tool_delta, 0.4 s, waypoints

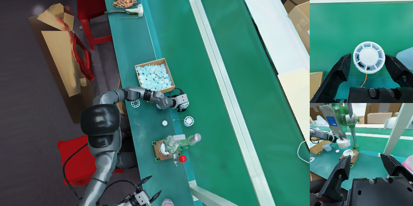R 1 1016 -96, 78 25 58, 59 6 -81, 72. L 176 1173 344, 71 68 17, 23 1 -97, 71. Camera 1196, 0 96 28, 100 0 0

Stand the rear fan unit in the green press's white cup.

R500500500500500500501 L502499499500501500501
